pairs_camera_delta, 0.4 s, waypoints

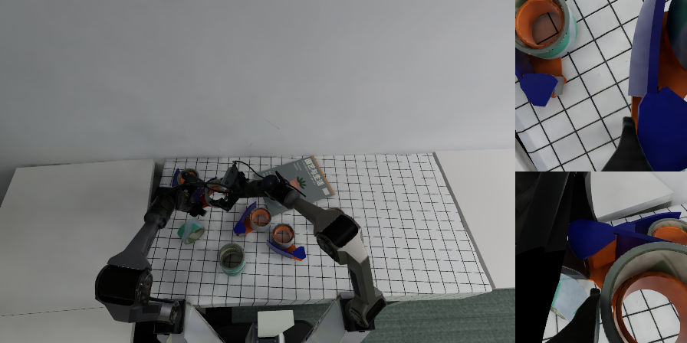R -136 70 1005, -82 8 56, 30 -78 55, 90. L -224 114 1001, 8 19 98, 86 48 -16, 43. Camera 1066, 0 -52 -85

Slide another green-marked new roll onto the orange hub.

R: position x=-3 y=+5 z=+16 rotation rx=-0.7 ry=+2.5 rz=+0.7 grip=-41 | L: position x=+2 y=-4 z=-2 rotation rx=+1.0 ry=+0.1 rz=-0.3 grip=-43
